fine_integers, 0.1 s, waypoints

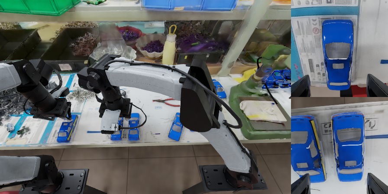R 203 97 81, -1 -1 -100, 7 100 -1, 65. L 212 331 82, 4 1 -100, -1 -100 -1, 65. Camera -79 0 549, 64 -2 -77, -3 -100 0
20304,9676,8079,-1031,-31289,177,6501,21225,33105,8151,-31352,171,-647,6501

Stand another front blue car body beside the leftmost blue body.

25575,-1201,10296,-11066,-29919,5,6554,20665,25935,10159,-30363,7544,68,6562
